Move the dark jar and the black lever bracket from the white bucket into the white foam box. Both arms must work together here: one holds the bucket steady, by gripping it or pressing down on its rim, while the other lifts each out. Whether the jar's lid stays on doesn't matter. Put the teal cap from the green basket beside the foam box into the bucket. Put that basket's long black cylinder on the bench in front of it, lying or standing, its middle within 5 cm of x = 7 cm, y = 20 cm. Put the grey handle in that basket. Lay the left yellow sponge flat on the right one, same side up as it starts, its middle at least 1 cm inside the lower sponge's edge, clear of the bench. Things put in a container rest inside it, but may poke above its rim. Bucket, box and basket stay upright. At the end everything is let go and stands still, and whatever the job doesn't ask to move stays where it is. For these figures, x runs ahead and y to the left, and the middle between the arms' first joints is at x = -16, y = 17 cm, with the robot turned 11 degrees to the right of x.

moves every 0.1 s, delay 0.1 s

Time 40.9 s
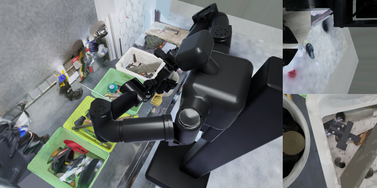C557 R537732432485598513569501572049e606649483 L554714413576546546546511412009e464650316

R501505502
R500502502501500500460
R500501502501500500460
R501500501500500500460
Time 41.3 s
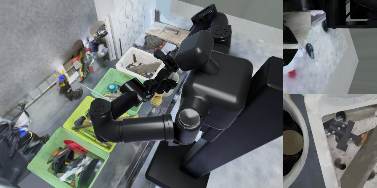C557 R537733432485598514569501573043e606649483 L554714413576546546546511412009e464650316

R501500501500500500460
R501500501500500499460
R502489500
R503479499
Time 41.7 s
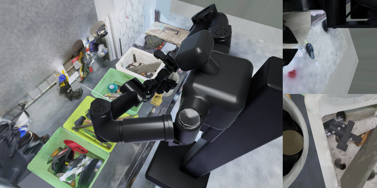C557 R538732432487598513569500572043e607648483 L554714413576546546546511412009e464650316

R501466496499500500490
R502460495498500499490
R499453497499499500490
R498449499499499500490
